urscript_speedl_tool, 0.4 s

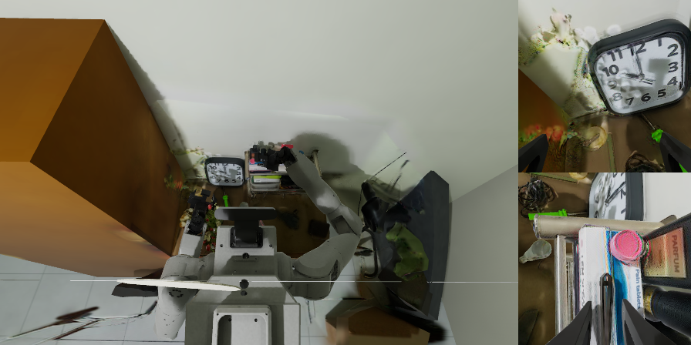R 38 1126 685, -52 81 25, 2 -28 96, 24. L -267 1199 547, 1 39 92, 94 32 -14, 89. Camera 1520, 1 87 49, 100 -1 0

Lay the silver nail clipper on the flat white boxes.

speedl(in_tool([0.048, -0.045, -0.116, -0.01, -0.01, -0.01]), a=5) # right
rq_move(85) # right
speedl(in_tool([0.000, 0.000, 0.000, 0.00, 0.00, 0.00]), a=5) # left
rq_move(2) # left
